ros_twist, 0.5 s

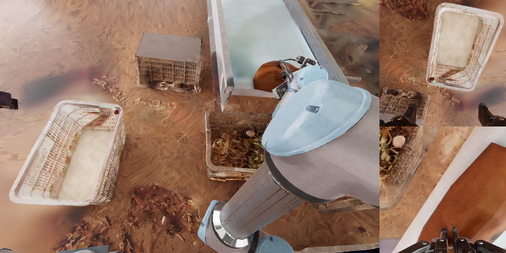R 619 -578 534, 59 -39 -70, 79 44 42, 9. L 373 348 762, 49 0 -87, -3 100 -2, 88. Camera 92 -35 1102, 50 -11 -86, -11 -99 6

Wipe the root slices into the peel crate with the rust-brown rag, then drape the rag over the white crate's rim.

right_twist: {linear: {x: 0.001, y: 0.031, z: 0.196}, angular: {x: 0.22, y: 0.40, z: 0.32}}
right_gripper: {position: 0.000}
left_twist: {linear: {x: 0.000, y: 0.000, z: 0.000}, angular: {x: 0.00, y: 0.00, z: 0.00}}
left_gripper: {position: 0.088}
